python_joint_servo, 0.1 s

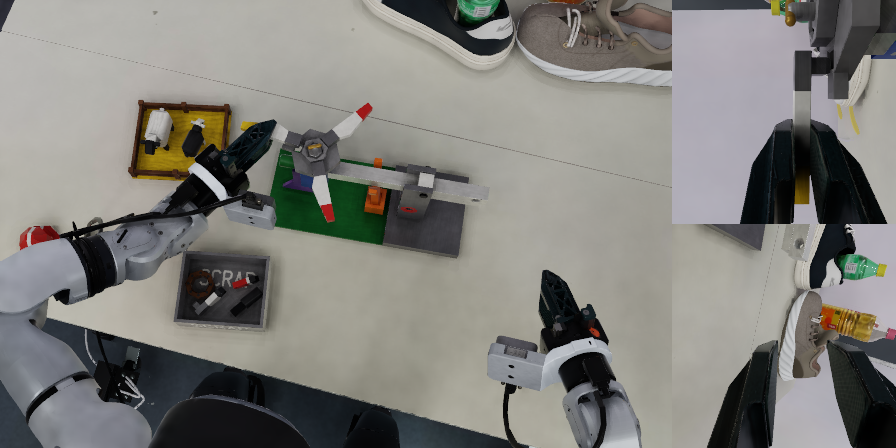R joints 22 -76 -27 -14 -13 -23 25, 300 -243 171, 81 37 -45, 37 26 89, 28. L joints -67 70 -89 -6 1 14 30, 402 115 166, 89 -46 0, 1 1 -100, 8. Camera 79 -60 947, 28 8 -96, 27 -96 0
right.servo_j([0.387, -1.328, -0.478, -0.237, -0.234, -0.406, 0.443])
right.gripper.move(0.028)
left.servo_j([-1.178, 1.216, -1.551, -0.113, 0.023, 0.246, 0.527])
left.gripper.move(0.008)

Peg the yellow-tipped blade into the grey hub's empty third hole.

left.servo_j([-1.179, 1.216, -1.553, -0.114, 0.023, 0.240, 0.525])
left.gripper.move(0.000)
